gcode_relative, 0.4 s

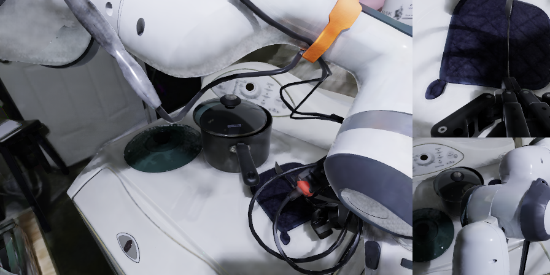R 564 -350 34, 30 56 -77, 95 -23 21, 3. Camera 214 -461 439, 51 65 -56, 74 -66 -8

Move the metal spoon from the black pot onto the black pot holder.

G91 G1 X0.4 Y-0.2 Z-0.1 A0.0 B0.0 C0.0 S22.1
